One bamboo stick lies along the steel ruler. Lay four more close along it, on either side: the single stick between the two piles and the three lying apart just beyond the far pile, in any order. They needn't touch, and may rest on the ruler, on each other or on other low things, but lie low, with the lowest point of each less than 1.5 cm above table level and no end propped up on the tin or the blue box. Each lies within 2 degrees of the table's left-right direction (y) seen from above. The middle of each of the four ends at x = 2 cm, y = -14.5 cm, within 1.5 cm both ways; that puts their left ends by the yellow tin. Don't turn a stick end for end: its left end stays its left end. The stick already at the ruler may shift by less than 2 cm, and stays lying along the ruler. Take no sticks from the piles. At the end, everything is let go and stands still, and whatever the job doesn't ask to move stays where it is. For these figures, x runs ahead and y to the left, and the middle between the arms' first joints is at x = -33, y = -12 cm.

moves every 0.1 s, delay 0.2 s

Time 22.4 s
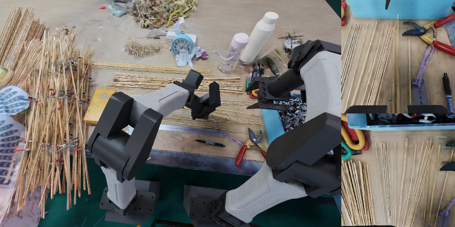C563 R574615329502598519493519402073 L539636315578562489491494401001

L499483499503499498500
L499483500504499498500
L499483500504499498500
L500485500504499498500
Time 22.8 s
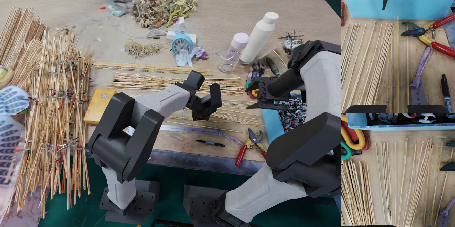C563 R574615329502598519493519402073 L539635315578562489491494401001

L500491500
hold
L499503499
L500502499
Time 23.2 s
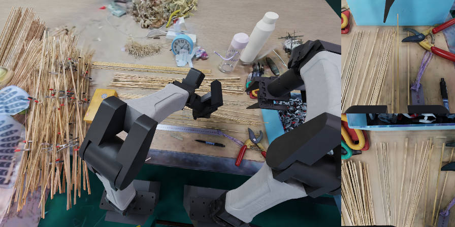C563 R574615329502598519493519402073 L538631315579560492492497400001

hold
hold
L505509498
L508516496
L506523494
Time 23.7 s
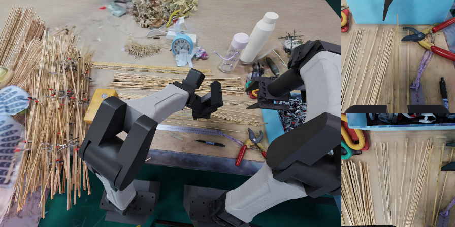C563 R574615329502598519493519402073 L540632315580560493492499400001

L501528494496500502500
L498527497496499503500
L497527498496499503500
L497526498496500503500
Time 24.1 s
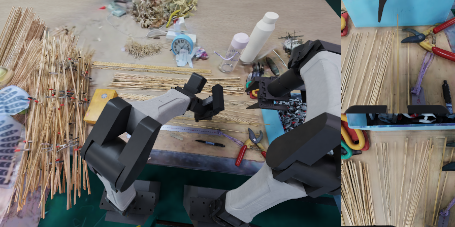C563 R574615329502598519493519402073 L541634315581559494492501400001

L498526497496500503500
L498523498496500503500
L498520497496500503500
L498517498496500502500
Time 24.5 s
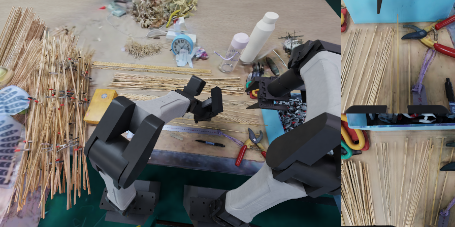C563 R574615329502598519493519402073 L541638315580559494492501400001

L498516498496500502500
L498516497496500502514
L498516497496500502510
L498513498497500502505
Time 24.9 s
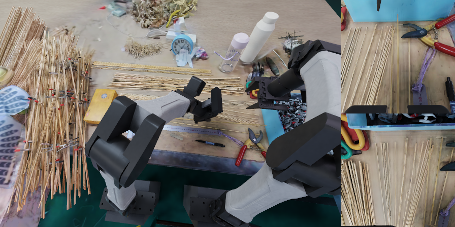C563 R574615329502598519493519402073 L541639314580560493492499400010

L499507499498500501495
L500502500
hold
hold
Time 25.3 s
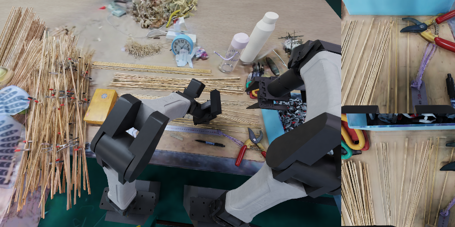C563 R574615329502598519493519402073 L541642314579561492492497400010

hold
L500485502
L500471503
L495465519503498498500
L494459539509497494500
L488460548511495493500
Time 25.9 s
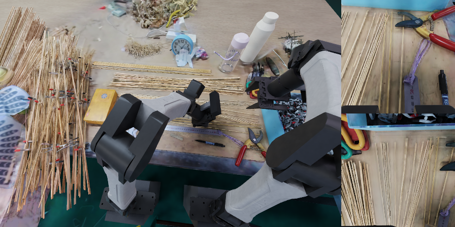C563 R574615329502598519493519402073 L539642311576564488493490401010

L483468550511495494500
L482476547510496495500
L483482546509497495500
L488488534507499496500
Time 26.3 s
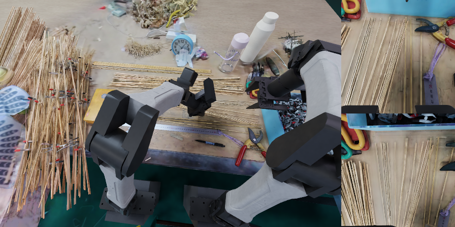C563 R574615329502598519493519402073 L531634326579561500502497400010

L487490533507499497500
L486488536507498497500
L482487545508497496500
L486487536507498496500
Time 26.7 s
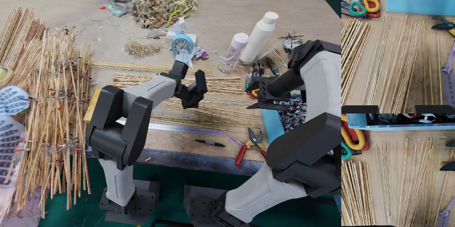C563 R574615329502598519493519402073 L527635334580560504505499400010

L485488535507498497500
L486488536507498497500
L482487544508497497500
L484488535508497497500
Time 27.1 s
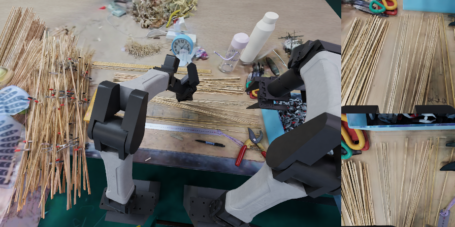C563 R574615329502598519493519402073 L521635344580559510511502401010

L484488535508497497500
L484488538508497497500
L481488545508497497500
L483488535507498498500
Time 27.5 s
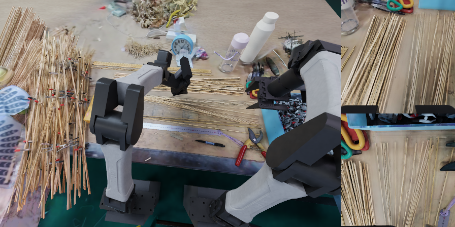C563 R574615329502598519493519402073 L514635356580557517517505402010

L483488535507497498500
L483487537507497497500
L480488543508496497500
L482489533506497498500
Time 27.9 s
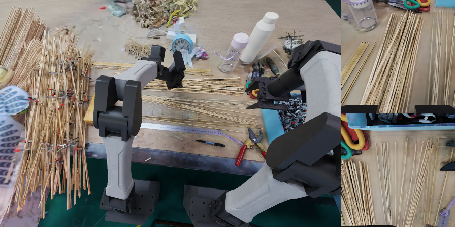C563 R574615329502598519493519402073 L509634365580555522521508403010

L481491532506497498500
L482491536506497498500
L481491539507496498500
L477493541507495498500
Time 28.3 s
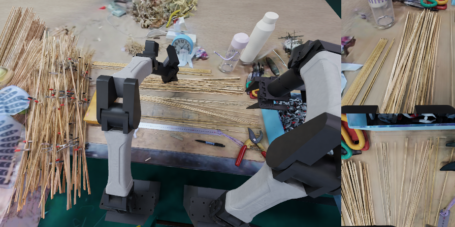C563 R574615329502598519493519402073 L503635375580554528526511404010

L477494539506495498500
L483494530505497498500
L485495525504497498500
L488494522503498498500
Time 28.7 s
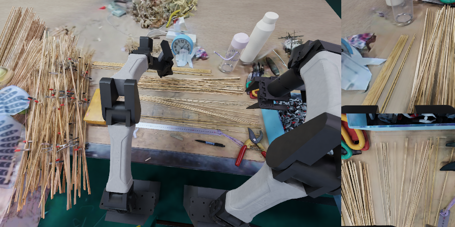C563 R574615329502598519493519402073 L495637387578552535532516407010

L489493521503498498500
L489496518503498498500
L490498513503498498500
L492499510
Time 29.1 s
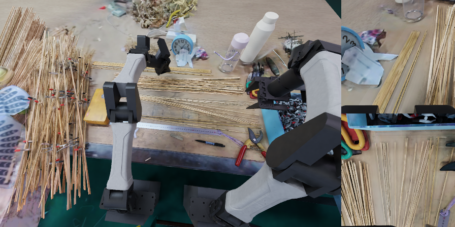C563 R574615329502598519493519402073 L493638392578551537534516407010

L495499507501499499500
L496499506
L496499505
L496499505501500499500
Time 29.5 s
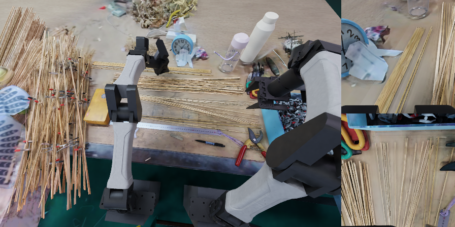C563 R574615329502598519493519402073 L492641393577551537535515407010

L496499505
L496497505
L496494504
L496490505
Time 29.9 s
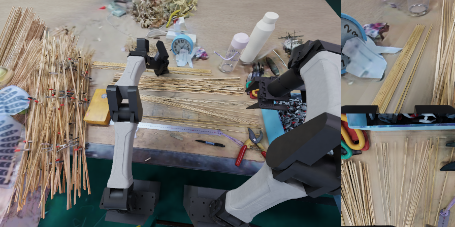C563 R574615329502598519493519402073 L492643393577552537535513407010

L496490505503500499500
L496490505503500499500
L496490505503500499500
L496492504
L498495502
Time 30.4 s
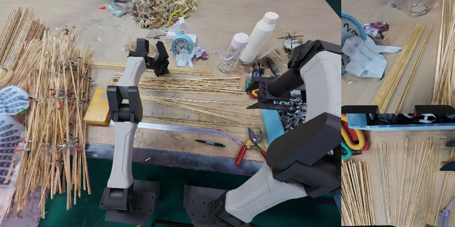C563 R574615329502598519493519402073 L491642394578550538535515408010

hold
hold
hold
L501505499499500500500
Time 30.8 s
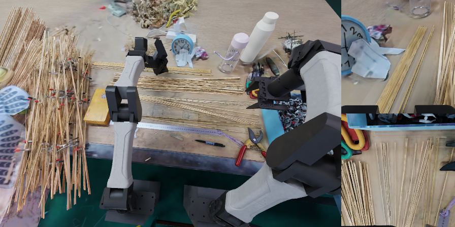C563 R574615329502598519493519402073 L490641394578550538535515408010

L500510498498500500500
L501514497
L500516497497500500500
L500515496496500500500
L500517495496500500500
L500515497497500500500
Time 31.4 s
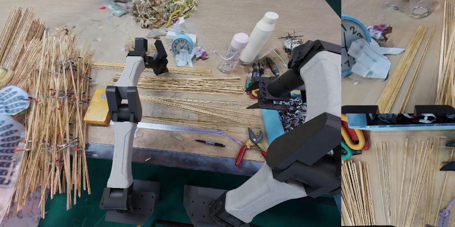C563 R574615329502598519493519402073 L490643394578550537535514407010

L500510498
L500512497
L500515496497500501500
L500517495496500501500
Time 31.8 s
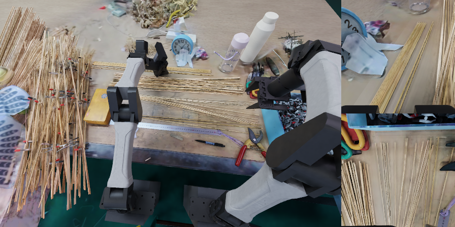C563 R574615329502598519493519402073 L490644394578550537535514407010

L500517495496500501500
L500516495496500501500
L500516495496500501500
L500516495496500501500
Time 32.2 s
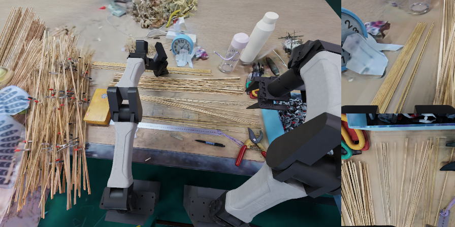C563 R574615329502598519493519402073 L490644394578550537535513407010

L500516496496500501500
L500516496497500501500
L500515496497500501500
L500516495497500501500
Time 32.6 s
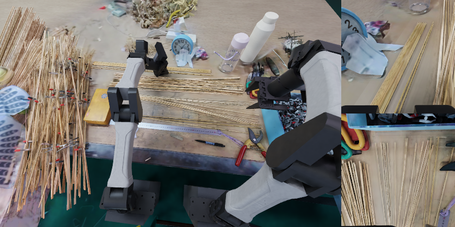C563 R574615329502598519493519402073 L490645394579550536535513407010

L499515495497499501500
L499515495496499501500
L496514496495498503500
L496514496496497504500
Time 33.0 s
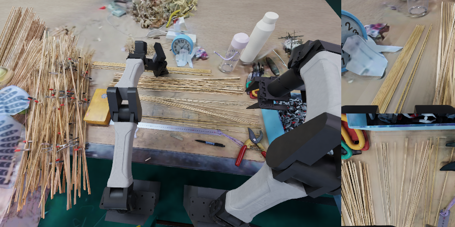C563 R574615329502598519493519402073 L490645394581547536534513407010

L496513499497497504500
L496514498496497504500
L496514498496497504500
L496513499497497504500
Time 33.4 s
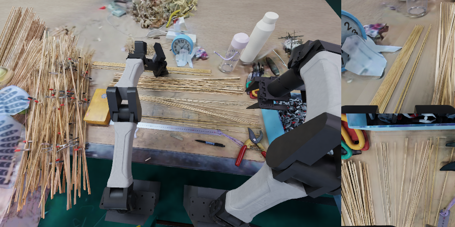C563 R574615329502598519493519402073 L490645393581547535534512407010

L496513499497497504500
L496513499497497504500
L496514498496497504500
L496514498496497504500
L496513499497497504500
L496513499497497504500
L496513499497497504500
L496515498496497504500
L496516498496497504500
L496515498496497504495
L496514498497497504495
L497513498502502505495
L497513495506507507500
